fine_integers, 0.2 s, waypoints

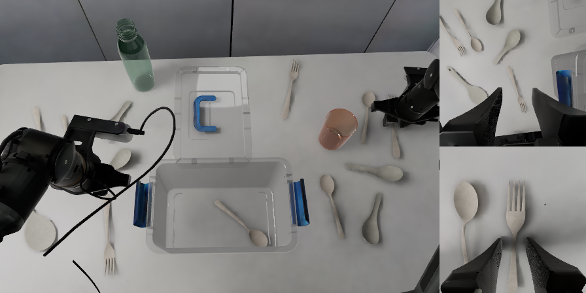R 453 -446 14, 9 -1 -100, -16 -99 0, 35. L 273 235 180, 17 4 -98, -14 -99 -6, 42. Camera 45 10 834, 40 -2 -92, -5 -100 0
45348,-44553,1358,31251,-2476,1380,3522,27287,23465,17983,-30724,2221,-2609,4185

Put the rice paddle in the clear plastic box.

45548,-44562,958,31208,-2600,1506,0,27559,29459,14983,-30981,-1258,-1734,4162
